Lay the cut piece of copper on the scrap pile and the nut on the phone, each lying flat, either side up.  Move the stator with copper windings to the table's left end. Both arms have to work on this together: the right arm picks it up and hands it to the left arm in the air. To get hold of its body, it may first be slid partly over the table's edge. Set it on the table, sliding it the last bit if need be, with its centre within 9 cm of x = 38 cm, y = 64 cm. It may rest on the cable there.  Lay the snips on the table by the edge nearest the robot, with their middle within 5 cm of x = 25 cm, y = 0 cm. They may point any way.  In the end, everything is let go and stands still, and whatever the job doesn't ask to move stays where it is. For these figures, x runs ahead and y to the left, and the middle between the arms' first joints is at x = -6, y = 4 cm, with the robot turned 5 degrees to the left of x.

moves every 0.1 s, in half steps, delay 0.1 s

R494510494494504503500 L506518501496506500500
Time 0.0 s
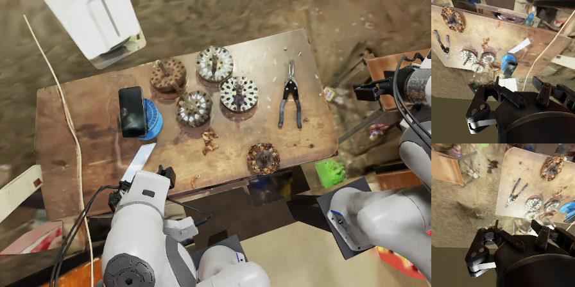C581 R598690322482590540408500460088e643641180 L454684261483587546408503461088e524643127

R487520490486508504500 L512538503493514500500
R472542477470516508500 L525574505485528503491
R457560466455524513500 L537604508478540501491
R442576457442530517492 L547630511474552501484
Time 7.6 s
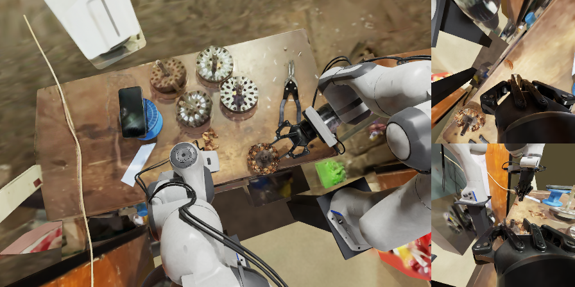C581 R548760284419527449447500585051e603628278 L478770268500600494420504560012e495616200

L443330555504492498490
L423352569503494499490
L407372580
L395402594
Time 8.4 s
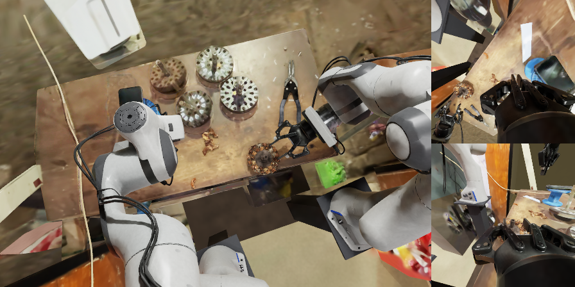C581 R547760284418527449447500585051e602629278 L454735289501600500419501558012e491615190

R476538486 L377484632491500499490
R474542485 L385504625492500498490
R476544486 L394524619494500499490
R475544488 L421560595495502497490
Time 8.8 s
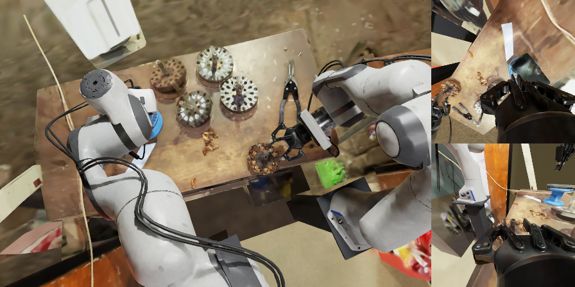C581 R544764282418526449447500585051e599631281 L436733304500600498418501558012e491619209

R477544489 L443590573495502497490
R482538492 L469592554496502495490
R485532494 L481580545
R489526496 L491554539
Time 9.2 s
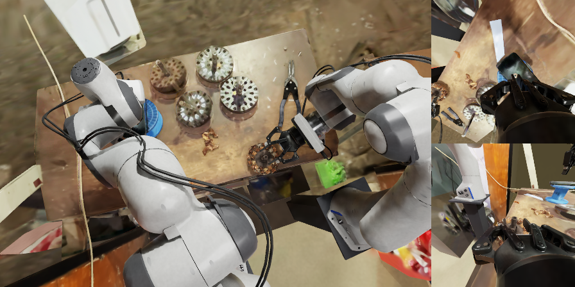C581 R541769280418526449447500585051e596635284 L428744312500600495419503558012e489626225

R490524497 L496534535
R491522495 L499520530
R491522495 L500516528
R494518494 L501510526
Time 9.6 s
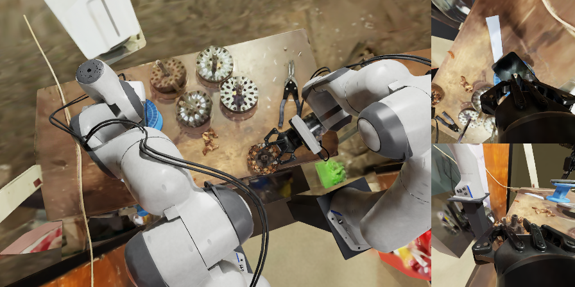C581 R539772280418526449447500585051e594637286 L427751313500600493419504558012e488629231

R498514496 L502506524
R498510499 L504502525
R500506500 L504500525
R500506500 L504500525
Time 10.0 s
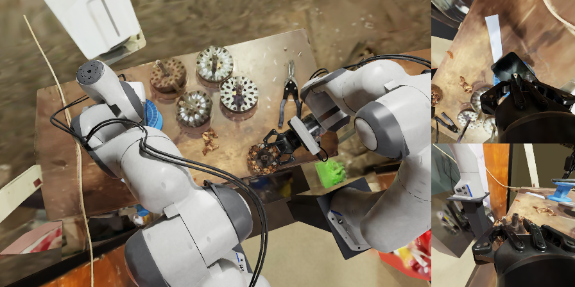C581 R539773279418526449447500585051e593638287 L426752313500600494419504558012e488630231

R498504499 L504500525
R498504499 L502500520
R500504500 L499502513
R503504499 L499502506
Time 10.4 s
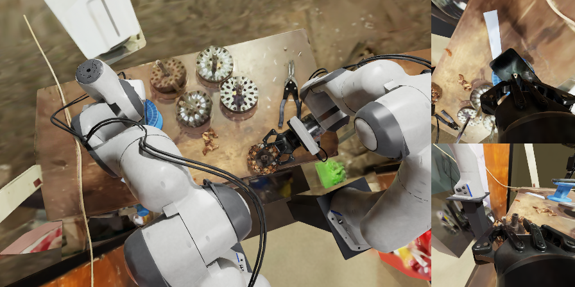C581 R538773279418526449447500585051e593638287 L427752316502600496419504558012e487630232

R503504499
R504504500
R504504500
R504504500
